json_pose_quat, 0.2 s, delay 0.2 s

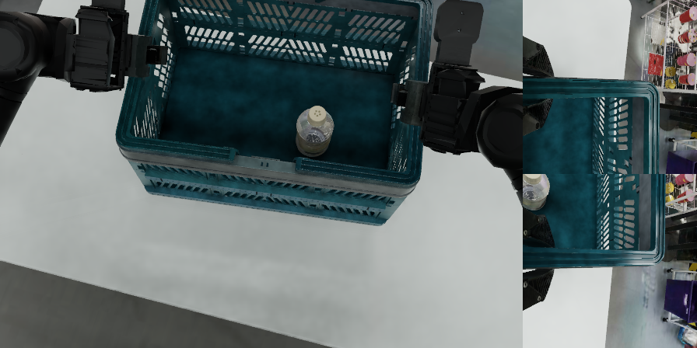R 641 -199 306, 53 5 -85, 10 -99 1, 20. L 614 224 300, 52 6 -85, 11 -99 0, 19. Camera 168 -75 1153, 32 8 -94, 25 -97 0
{"right": {"position": [0.641, -0.199, 0.306], "rotation": [0.012, -0.959, -0.051, -0.277], "gripper": 0.020}, "left": {"position": [0.614, 0.224, 0.300], "rotation": [0.017, -0.961, -0.053, -0.271], "gripper": 0.019}}

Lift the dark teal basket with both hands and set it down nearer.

{"right": {"position": [0.594, -0.199, 0.306], "rotation": [0.014, -0.959, -0.051, -0.278], "gripper": 0.000}, "left": {"position": [0.566, 0.224, 0.301], "rotation": [0.015, -0.961, -0.055, -0.272], "gripper": 0.000}}
